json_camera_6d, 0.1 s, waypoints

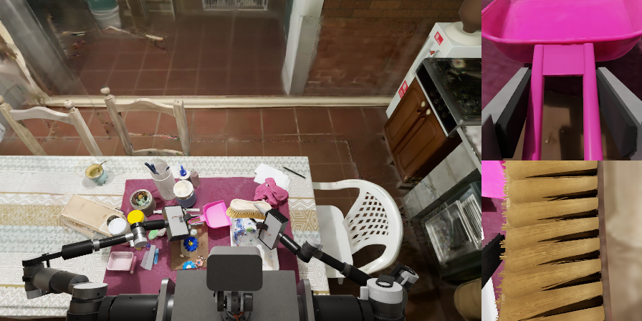R 60 233 1281, -64 -49 59, 26 -87 -43, 68. L -199 282 1352, 79 3 62, 36 79 -50, 32. Camera 1349, 0 -56 -83
{"right": {"position": [0.060, 0.233, 1.281], "rotation": [-0.721, 0.123, -0.682, 0.258, -0.865, -0.430], "gripper": 0.068}, "left": {"position": [-0.199, 0.282, 1.352], "rotation": [0.499, -0.612, -0.613, 0.361, 0.790, -0.496], "gripper": 0.032}}

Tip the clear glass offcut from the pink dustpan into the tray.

{"right": {"position": [0.049, 0.236, 1.281], "rotation": [-0.702, 0.207, -0.681, 0.195, -0.864, -0.463], "gripper": 0.057}, "left": {"position": [-0.208, 0.290, 1.347], "rotation": [0.509, -0.589, -0.628, 0.304, 0.806, -0.509], "gripper": 0.022}}
